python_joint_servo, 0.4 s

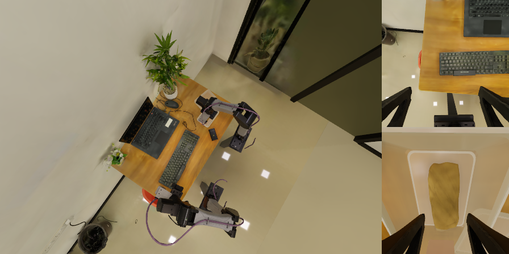R joints -8 102 59 -48 1 -90, 286 -290 42, -3 -1 -100, 99 -13 -2, 55. L joints 12 75 90 -79 6 11, 274 290 311, 45 -1 -89, -1 -100 0, 90. Camera 259 74 1307, 8 -17 -98, -89 -46 1
right.servo_j([-0.132, 1.780, 1.027, -0.840, 0.010, -1.570])
right.gripper.move(0.055)
left.servo_j([0.205, 1.306, 1.570, -1.382, 0.103, 0.196])
left.gripper.move(0.090)

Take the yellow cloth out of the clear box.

right.servo_j([-0.130, 1.810, 0.975, -0.752, -0.004, -1.569])
